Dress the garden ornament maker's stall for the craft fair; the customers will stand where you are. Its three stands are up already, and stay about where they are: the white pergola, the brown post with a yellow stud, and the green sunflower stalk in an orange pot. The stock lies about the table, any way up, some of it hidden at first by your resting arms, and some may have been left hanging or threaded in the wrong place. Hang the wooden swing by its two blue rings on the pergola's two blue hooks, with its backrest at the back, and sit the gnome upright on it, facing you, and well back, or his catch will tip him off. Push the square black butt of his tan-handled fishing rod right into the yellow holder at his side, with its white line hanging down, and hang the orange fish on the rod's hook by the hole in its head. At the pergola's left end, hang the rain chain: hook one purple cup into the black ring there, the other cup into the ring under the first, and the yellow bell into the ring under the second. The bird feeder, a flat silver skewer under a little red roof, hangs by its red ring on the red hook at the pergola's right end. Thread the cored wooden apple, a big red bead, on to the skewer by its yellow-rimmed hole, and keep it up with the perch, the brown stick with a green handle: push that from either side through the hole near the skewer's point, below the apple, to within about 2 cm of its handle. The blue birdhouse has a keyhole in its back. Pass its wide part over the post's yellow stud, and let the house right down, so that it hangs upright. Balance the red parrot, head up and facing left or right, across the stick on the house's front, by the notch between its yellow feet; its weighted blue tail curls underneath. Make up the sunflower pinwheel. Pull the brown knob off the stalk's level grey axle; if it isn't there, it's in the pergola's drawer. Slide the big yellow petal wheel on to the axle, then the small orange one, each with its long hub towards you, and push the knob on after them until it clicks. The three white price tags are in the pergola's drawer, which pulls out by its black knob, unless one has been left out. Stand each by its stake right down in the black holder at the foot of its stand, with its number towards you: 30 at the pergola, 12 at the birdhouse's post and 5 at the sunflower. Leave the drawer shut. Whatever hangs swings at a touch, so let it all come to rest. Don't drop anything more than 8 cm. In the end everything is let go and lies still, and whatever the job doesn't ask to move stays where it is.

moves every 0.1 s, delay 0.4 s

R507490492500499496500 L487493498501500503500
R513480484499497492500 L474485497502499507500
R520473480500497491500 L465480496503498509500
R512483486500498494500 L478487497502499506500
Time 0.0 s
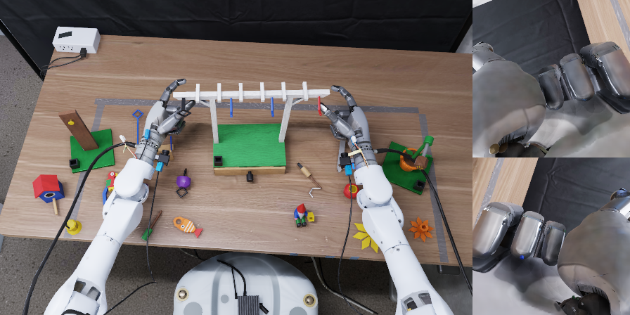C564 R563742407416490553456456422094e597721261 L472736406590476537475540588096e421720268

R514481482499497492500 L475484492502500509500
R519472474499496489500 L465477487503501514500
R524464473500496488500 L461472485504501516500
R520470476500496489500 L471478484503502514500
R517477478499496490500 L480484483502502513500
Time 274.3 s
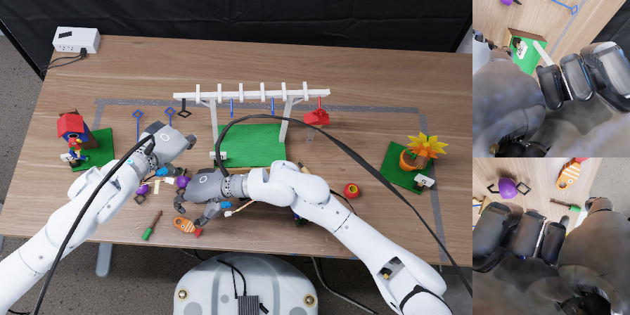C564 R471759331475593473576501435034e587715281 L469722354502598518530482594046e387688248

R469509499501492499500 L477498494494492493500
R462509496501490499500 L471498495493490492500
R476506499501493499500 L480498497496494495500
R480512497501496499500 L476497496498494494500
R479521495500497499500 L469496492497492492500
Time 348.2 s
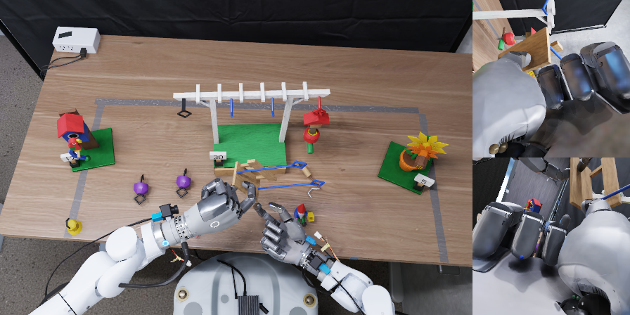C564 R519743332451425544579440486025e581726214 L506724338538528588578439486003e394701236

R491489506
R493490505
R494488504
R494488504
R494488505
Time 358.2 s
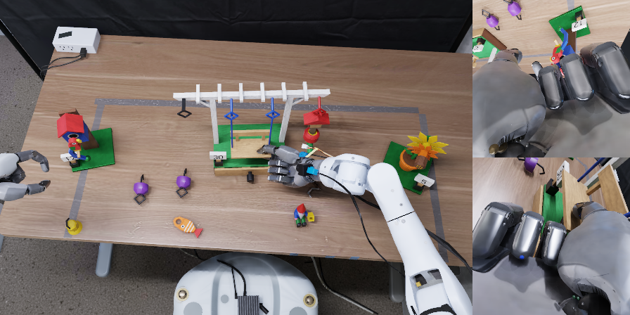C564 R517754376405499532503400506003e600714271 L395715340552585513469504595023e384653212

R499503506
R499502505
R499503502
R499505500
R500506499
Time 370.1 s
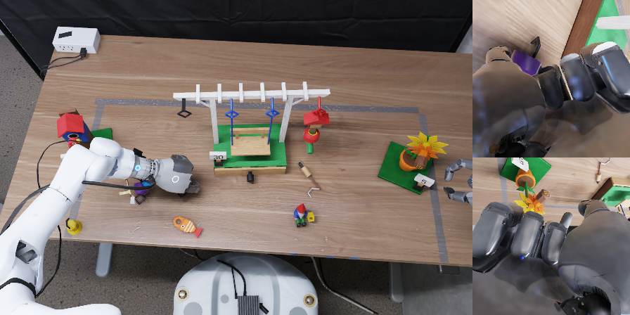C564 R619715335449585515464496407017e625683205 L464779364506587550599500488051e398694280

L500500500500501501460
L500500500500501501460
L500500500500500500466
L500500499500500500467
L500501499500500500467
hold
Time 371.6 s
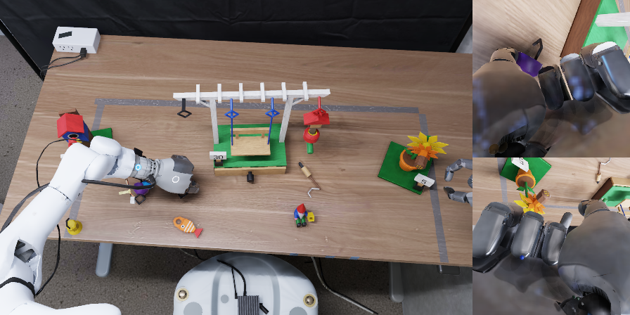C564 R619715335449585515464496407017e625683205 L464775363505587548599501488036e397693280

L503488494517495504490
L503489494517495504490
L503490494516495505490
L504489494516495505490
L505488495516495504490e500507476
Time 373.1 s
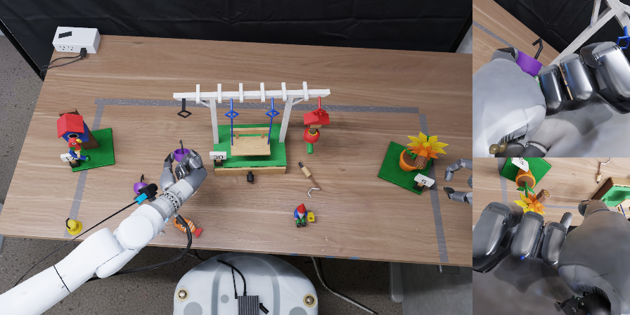C564 R619715335449585515464496407017e625683205 L466745368471510595595515527036e389693249

L507485504517494503490e511514515
L510485506517495504490
L511485507517495504490
L515479512517496505490
L519473517518496506490
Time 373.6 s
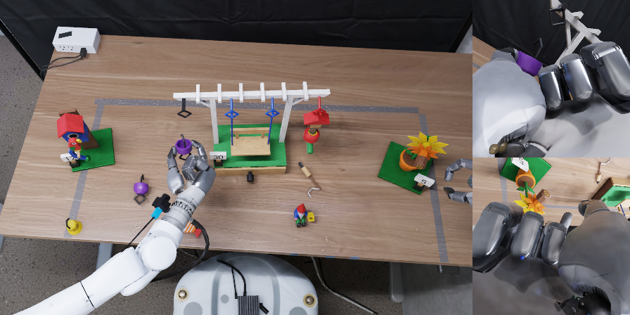C564 R619715335449585515464496407017e625683205 L469735369460475588590509543036e396703252

L515480514512499504490e511493548
L511491508504501502490
L502498503
hold
hold
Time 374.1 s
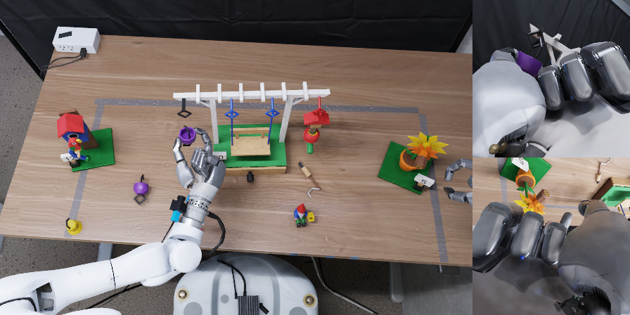C564 R619715335449585515464496407017e625683205 L474726373455451574585500552036e400703270

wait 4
L499500502501501500490
L497500505
L495500507501501500490
L494500506e497491510
L494500507501501499490e497489512
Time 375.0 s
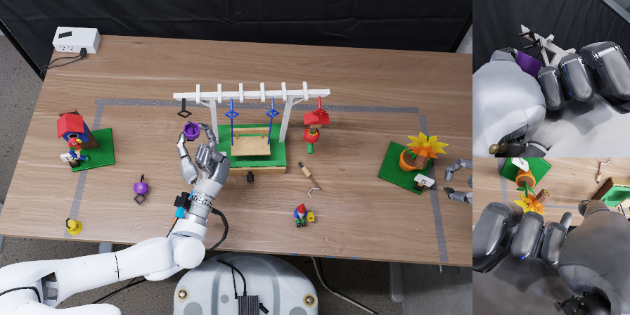C564 R619715335449585515464496407017e625683205 L475726374455451574585500552036e401702275

L495499508
L494499508501501500490
L494500506
L495502505
L495503506e500494509
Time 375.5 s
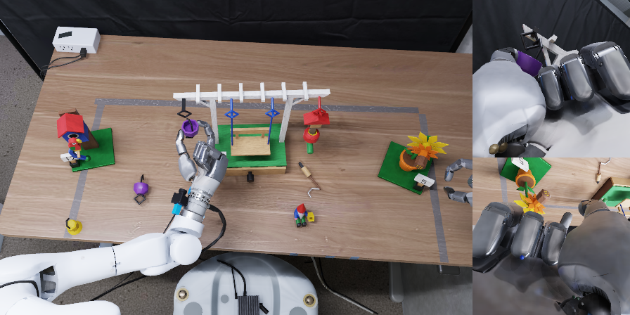C564 R619715335449585515464496407017e625683205 L473725377456450575587498550036e401700278

L495503507e500493510
L496501507
L497502504
L499504502
L500505500
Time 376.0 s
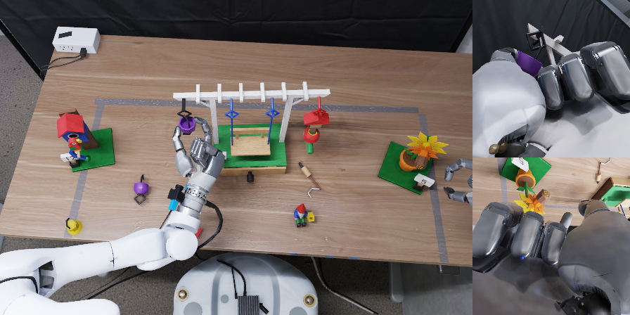C564 R619715335449585515464496407017e625683205 L471726379456450575587498550036e401698280

L500505500
L499505500e502497507
L499506499e502497508
L500500500
hold
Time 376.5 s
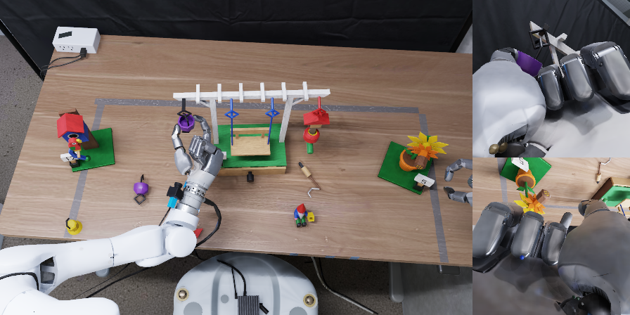C564 R619715335449585515464496407017e625683205 L471727380456450575587498550036e401697281

hold
hold
hold
hold
hold
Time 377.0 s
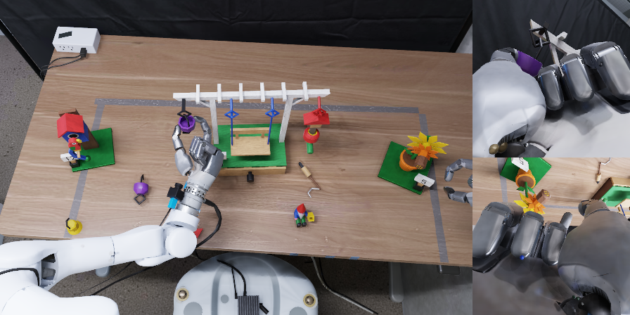C564 R619715335449585515464496407017e625683205 L471728380456450575587498550036e402696283

hold
L500501500500500500526
L500501500500500499526
L500501500500500499522
L500500500500500500505
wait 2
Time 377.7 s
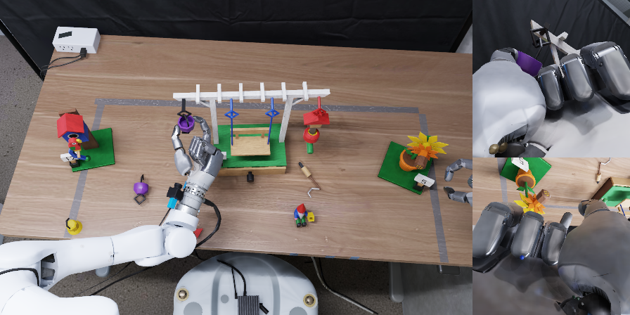C564 R619715335449585515464496407017e625683205 L471728380456450575587498550045e402696283

hold
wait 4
R486504500502496498538 L509507491
R471508501504493495538 L518515482
R461511500504491494519 L525522476
R473507499503493496500 L517517483
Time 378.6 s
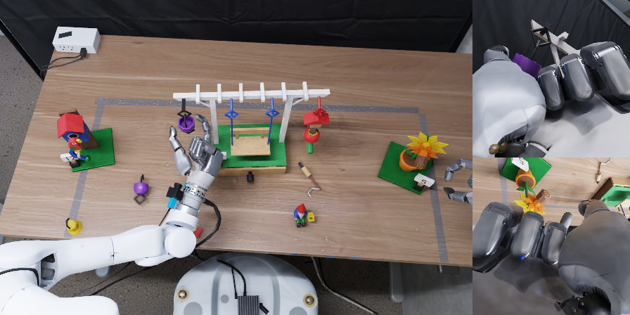C564 R619715335449585515464496407017e625683205 L470728380456450575587498550058e402697283

R474507499503493496500 L504503489498499496500
R470509501504492495500 L494491492498498493500
R461511500504490495500 L492485491497498491500
R473507500503493496500 L493490494498499494500
R473506500503493496500 L492488495498499493500
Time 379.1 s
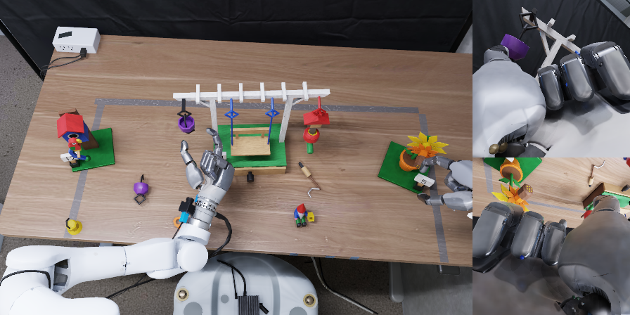C564 R607719336456588516475505403053e624684205 L477733372454452575586496550058e405701282

R468507501504492495500 L489486495497498491500
R460509500505490494500 L488482495496498488500
R472506500503493496500 L492488497498499492500
R472506500503493497500e500506507 L491485497498499492500
R469508502504492495500e500506509 L488483495497498490500
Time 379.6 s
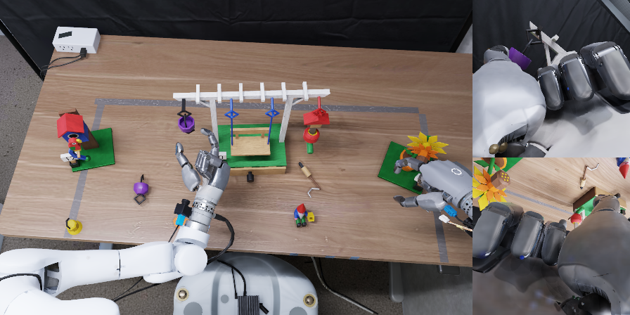C564 R594722337461591516487512402053e625685206 L474728370447461576584488552058e402699280

R460508501505490494500 L486477494497498489500e487490485
R472505500503493496500 L490483497498498493500e491495486
R472506500503493496500 L489485496497498492500
R469508502504493495500 L487485495496498490500
R460508500505490494500 L486478494497498489500
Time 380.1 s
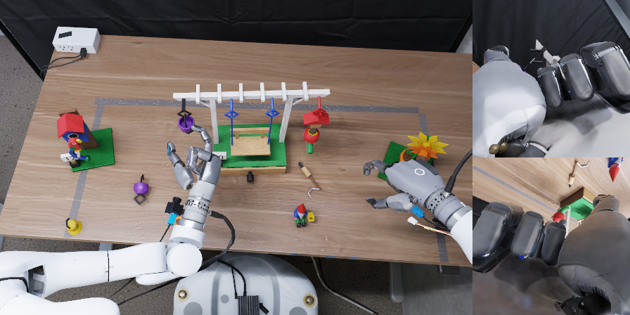C564 R577727338468593517504519402053e625686210 L469719367439477576579476556058e396694277

R473506499503493496500 L490484496498499493500
R473506499503493496500 L490482497498499492500e492492489
R469508501504492495500 L488481496497498490500e491489487
R460509500505490494500 L486477494497497488500
R473506500503493496500 L490485496498498493500
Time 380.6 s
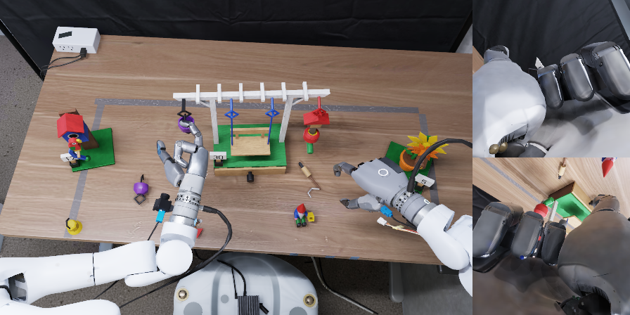C564 R563730339474595519517524405053e628686216 L463712365435492576574469560058e392689273

R473506499503493496500 L490484497499499493500
R469508501504492495500e502501525 L488483496497498490500
R461509499505490494500e500505530 L486477495497498489500
R473505500503493496500 L491482497499499493500
R473505500503493496500 L490484497499499493500e494486490
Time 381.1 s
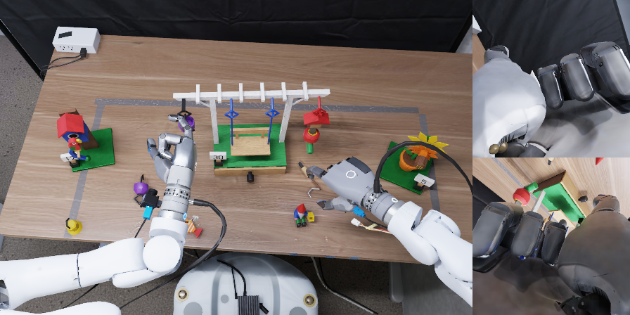C564 R550734340480595523530528409053e630684226 L458705363433508574566462565058e387682269

R469507502505492494500e494517525 L488488496497498490500e494482489
R462509500505490494500e488529526 L486484494497498489500
R471503501503493498500 L490490496498498493500
R472502502503493497500 L490490497499499493500
R469506503505492494500 L488493495497499491500
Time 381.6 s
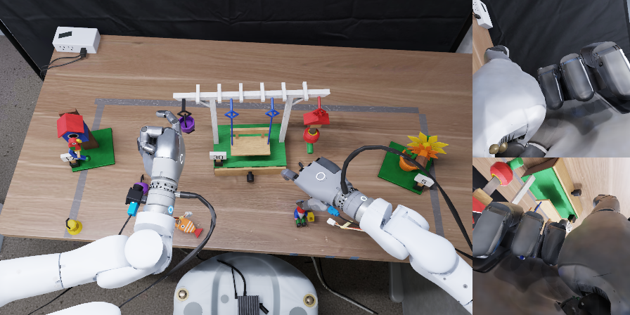C564 R535739341487595527545530416053e630687237 L453698361433524571557455569058e384674265

R462508501505491494500 L486491493496499489500
R473504501503494497500 L487495493496500491500e500503454
R473504501503494497500 L483494492495499488500e502519443
R470508503505492494500 L477492490494498485500e505530435
R462509501505490494500 L469491489493495484500e507532432
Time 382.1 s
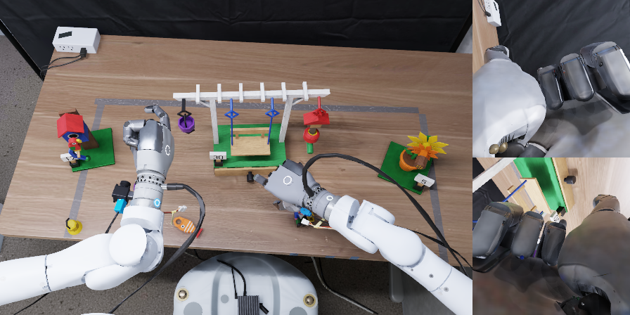C564 R522742341491595531557531424053e625697247 L449694360434534567549451572058e383670260

R474505501503494497500 L467492491495494487500e507526444
R474504501503494497500 L468491491496495488500e507519453
R470508502504492494500 L476494492496496489500
R462509501504490494500 L481494493497496489500
R475505502503494496500 L488495496499498493500
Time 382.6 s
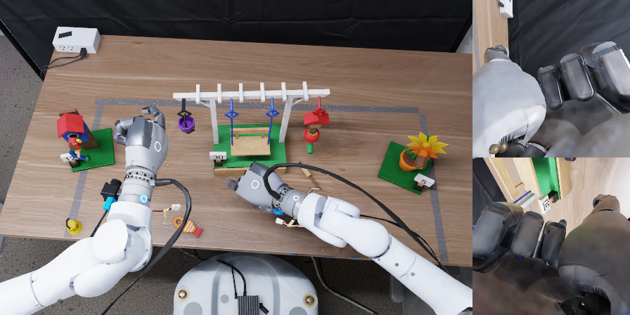C564 R507745342494593536569530434053e615708257 L447693359441549565542450576058e383677246

R476505502504494496500 L489495497498498493500
R471509502505493494500 L488497495496498490500
R462510500504491493500 L484493495497497489500
R474506500503493496500 L487493497499498493500
R475505502504493496500 L487495497499498493500
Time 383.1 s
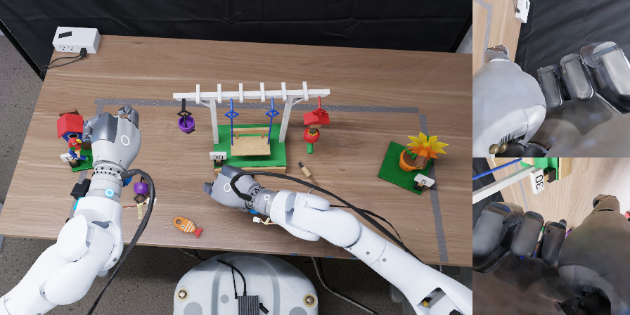C564 R493749344497591542579528445053e604713268 L438691355449565557528450582058e386683231

R471509503504493494500 L486498496497498490500
R463509501505491494500 L482497495497497489500
R476505501504494496500 L485495498498497493500
R476506501503494495500 L486497498498497493500
R470509502504492494500 L486499496497497491500
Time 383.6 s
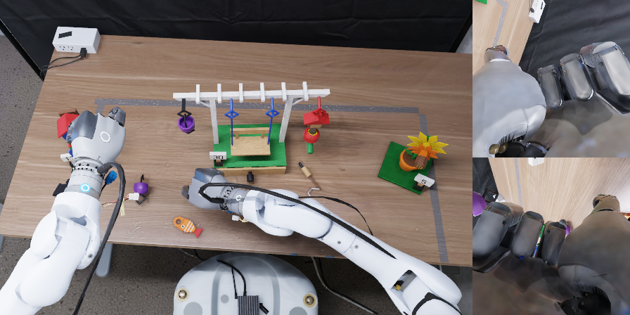C564 R479753344500588547587523456053e594715276 L433690353459575552519451585058e387686225

R463509501505490493500 L483499496497497489500
R476506501504494495500 L486498498498498493500
R476506502504494496500 L486499498499497493500
R471509503504492494500 L486502496497498490500
R464510501505491493500 L483503495496497488500
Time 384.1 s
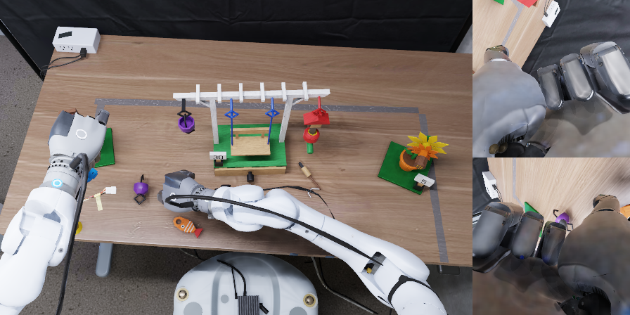C564 R464757345501585553594517470053e581715285 L428690351470584545508455589058e389688221

R476505502504494496500 L485499498499497493500
R477507502504493495500 L486503497498497492500
R472510504506491492500 L485509495496498488500
R469507502505490493500 L482509496496497488500
R475513508504493495500 L480511496496496488500
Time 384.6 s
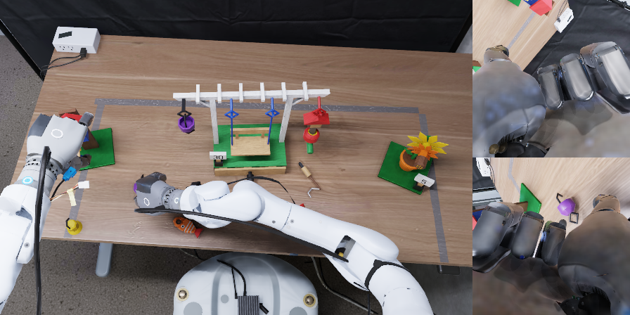C564 R450760346501581558598511483053e567711293 L422691349483590539498460592058e391690218

R479521517503496496500 L481514494496497486500
R485520514502498497500 L482513495497497489500
R494510508 L480515495496496487500
R500503503 L480519493494497483500
R501500502 L474522492493496482500
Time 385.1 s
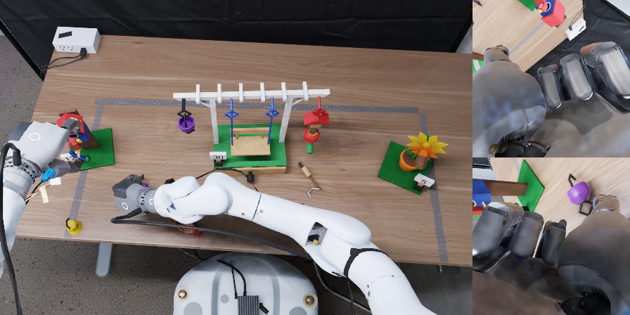C564 R436765348500577564600503496053e553704298 L416696347500595532488469594058e394692216

L473522492494495482500
L483513495496497489500
L485512496496497490500
L488512496497498489500
L485515495496498489500
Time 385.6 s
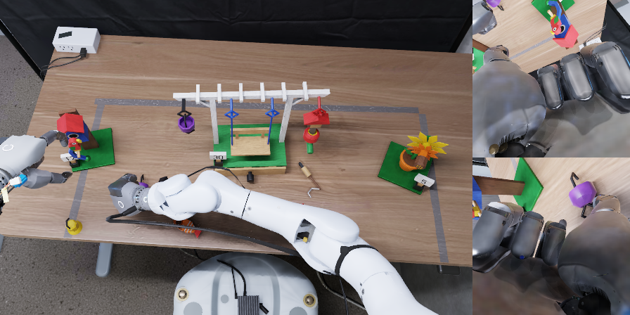C564 R434769351501576564600501497053e548702299 L407705344524594522477483596058e396695214

L491509497498499493500
L492507499498499495500
L494506498498499494500
L492507498498499494500
L493506499498499495500
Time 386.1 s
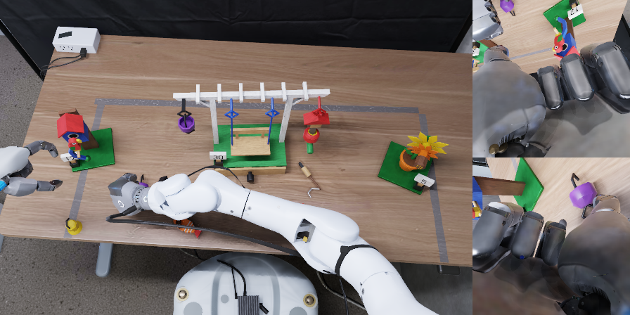C564 R434769351501576565600501497053e548702299 L400712341541590517471496596058e396696214

L494506499498499496500
L495505499499499496500
L495505498499499496500
L496504499499499497500
L498503500
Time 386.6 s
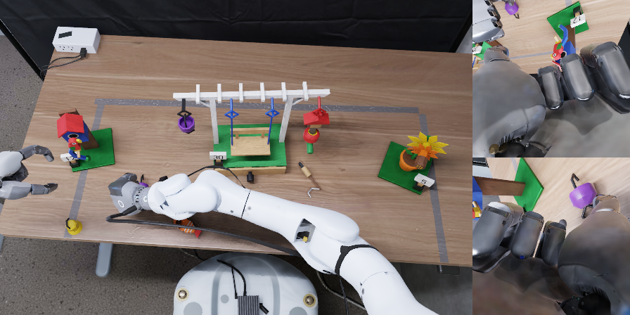C564 R434769351501576565600501497053e548702299 L397714340548587514469501595058e396696215

hold
hold
hold
hold
R499509506500500499500
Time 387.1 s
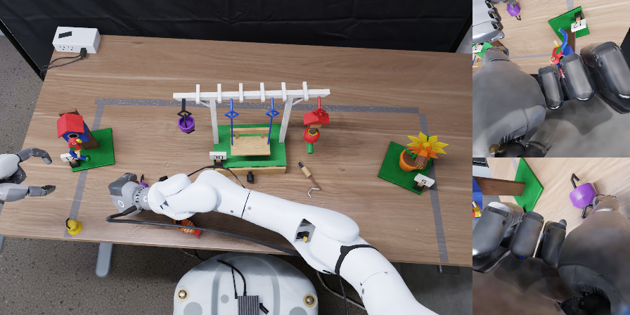C564 R434769351501576565600501497053e548702299 L396716340551585514468504595058e396696215

R499515512
R500513510
R501510509
R499509508
R500509508
R500508507
R499507505
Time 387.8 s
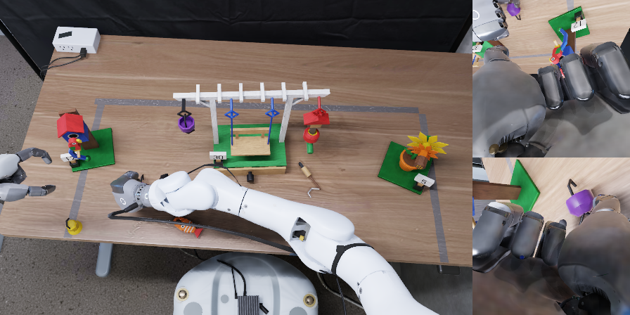C564 R434773354502576565600500497053e545701299 L396716340551585514468504595058e396696215

R499503503
R500503502
R499503503
R500505504
R499504504
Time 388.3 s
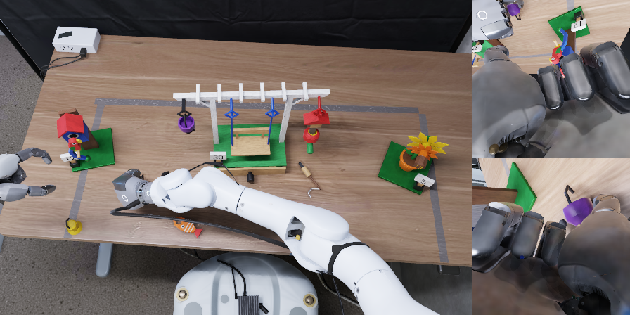C564 R434777358502576565600500497053e543699299 L396716340551585514468504595058e396696215

R500503503e497495502
hold
hold
hold
hold
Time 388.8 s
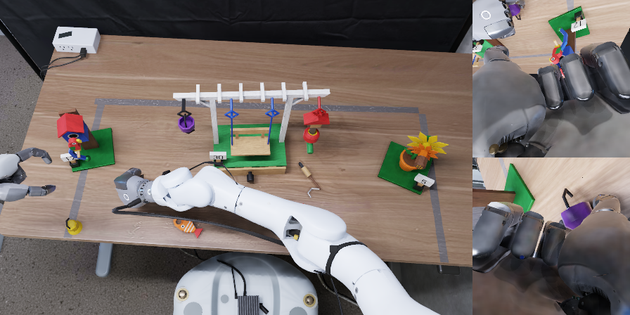C564 R434779359502576565600500497053e542699299 L396716340551585514468504595058e396696215

hold
R500500500500500499460
R500500500500500499460
R499499500500500500465
R500500499500500500465
R500500499500500500465
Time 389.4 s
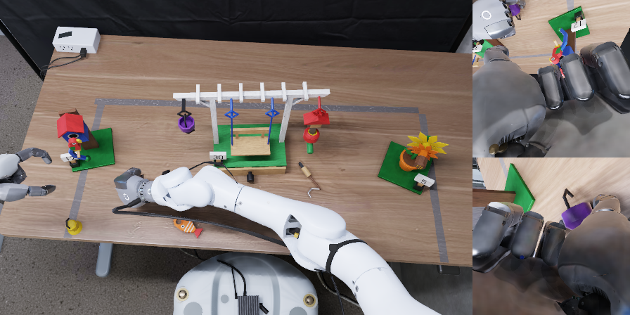C564 R434779360502576565600499497037e541698300 L396716340551585514468504595058e396696215

hold
hold
hold
hold
R504480501501500500490
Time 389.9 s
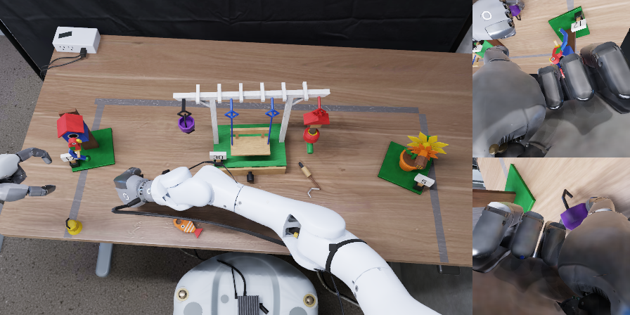C564 R434779360502576565600499497037e542698300 L396716340551585514468504595058e396696215

R508459502502500500490
R508459507511500500490
R507472508518501500490
R510488502519501499490
R512493499518501498490
R513492501519501498490
R513491502519501499490
R514492501519501499490
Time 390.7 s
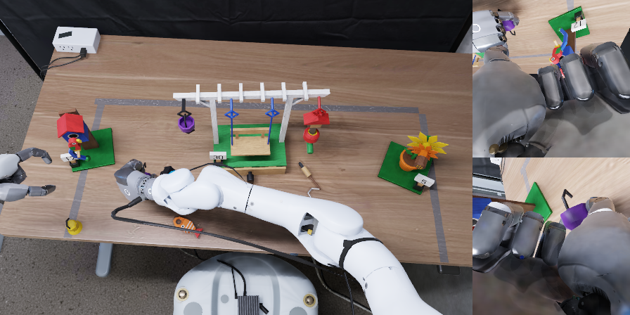C564 R439765362506561579600497495037e551700301 L396716340551585514468504595058e396696215

R515493502519501498490
R515493502518501498490
R515493503518502498490
R515493503519502498490
R514494502519501498490
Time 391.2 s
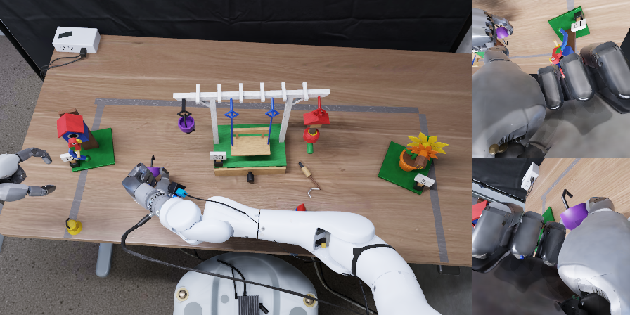C564 R446760365510533594599496490037e558705299 L396716340551585514468504595058e396696215

R516495504519501497490
R516495505519502497490
R516494505519502498490
R515494505519502498490
R514494505519502498490
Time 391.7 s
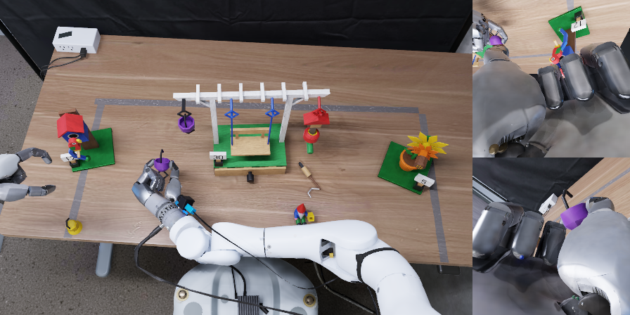C564 R454754367514496599599496485037e561708295 L396716340551585514468504595058e396696215

R514494505519502498490
R515494505519502498490
R515493506519502497490e486499499
R515493507519502497490e482497499
R513489507520501497490
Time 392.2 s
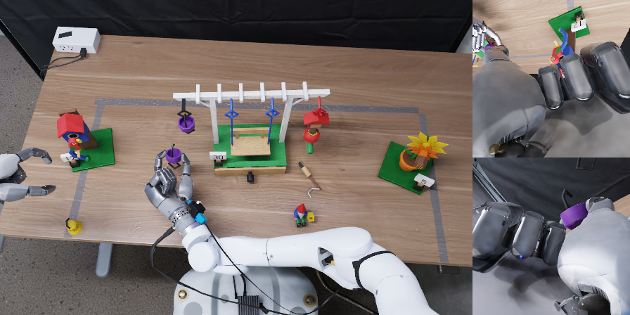C564 R462749370517462591598498480037e559711293 L396716340551585514468504595058e396696215

R507494505512501498490
R502500502503500499490
R498500498
R498499499
hold
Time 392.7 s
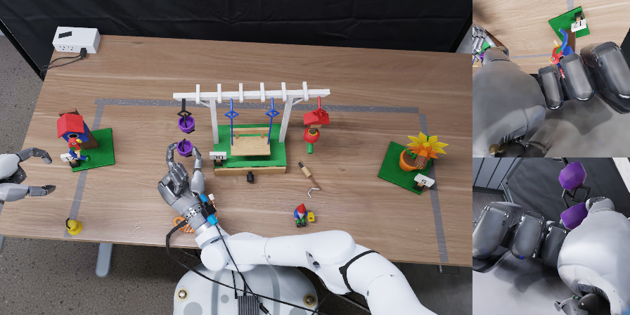C564 R470745373518436575597500476037e553711291 L396716340551585514468504595058e396696215

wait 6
R501499502503501499490
R502499503506501499490
R502501504504501500490
R502503505e489496500
R502502506e492494504
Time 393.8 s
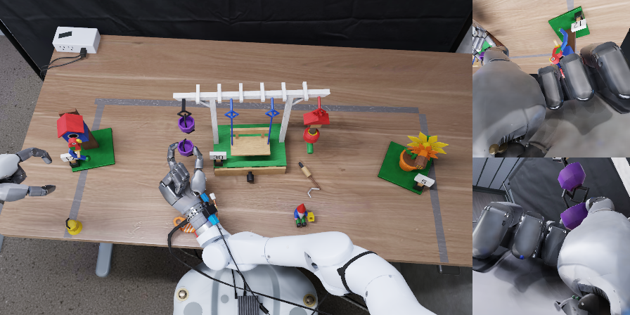C564 R469745373517435574597500477037e552712290 L396716340551585514468504595058e396696215

R499498504
R500499505
R501500506
R501500507
R502501506
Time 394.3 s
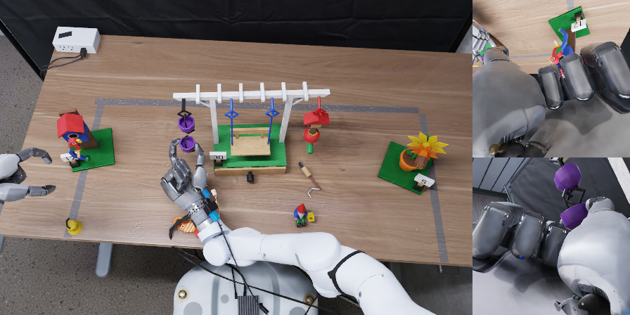C564 R470745376518432572597501476037e547711289 L396716340551585514468504595058e396696215

R502502505
R501504505
R501504505
R501505505
R501505503
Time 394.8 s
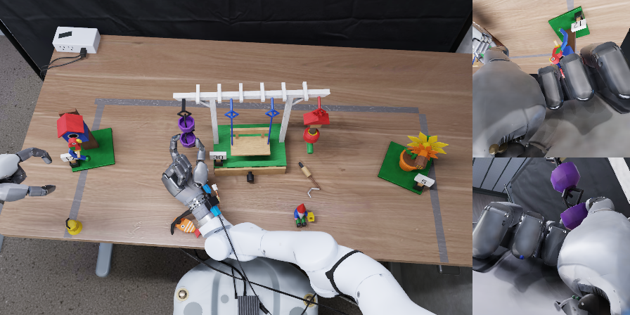C564 R470745379517432571597501477037e545711289 L396716340551585514468504595058e396696215

R501506500e490501492
R501506499
R501506498e489502489
R501506499
R497505497
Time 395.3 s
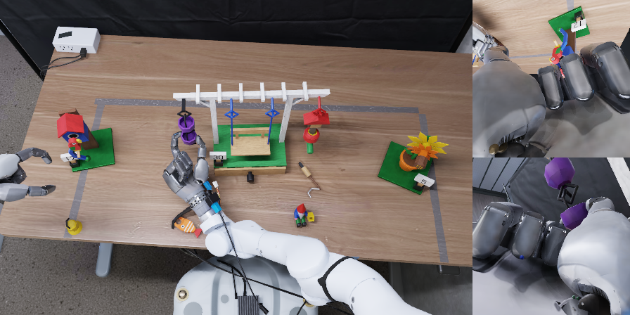C564 R471746381518432571597501477037e540712285 L396716340551585514468504595058e396696215

R499506498
R500500500
R500500500500500500490
hold
hold
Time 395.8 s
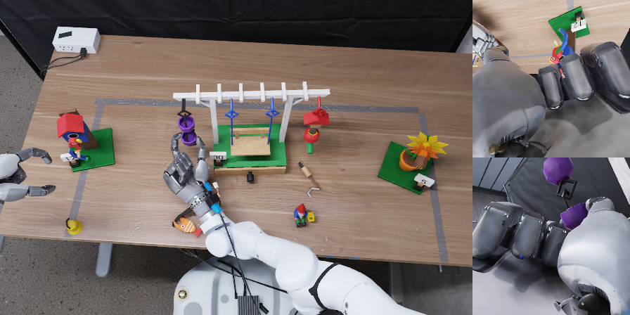C564 R470747381517432572597500477037e535712281 L396716340551585514468504595058e396696215

hold
R501501500500500500533
R500501500500500500533
R501501500500500500527
R501501500500500500505
hold
